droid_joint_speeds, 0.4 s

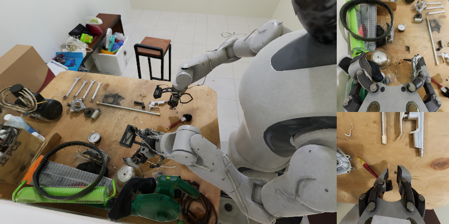R joints -58 -39 43 -112 -31 46 69, 371 -207 57, 24 11 -96, 0 -99 -12, 22. L joints 81 -89 -72 -123 95 12 -67, 479 137 228, 83 -8 -56, -9 -100 1, 120. Camera 304 355 812, 9 -57 -82, -99 -15 0

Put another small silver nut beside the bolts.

[-0.08, 0.15, -0.05, -0.18, -0.10, 0.13, -0.01, 0.81, 0.00, 0.00, 0.00, 0.00, 0.00, 0.00, 0.00, 0.00]
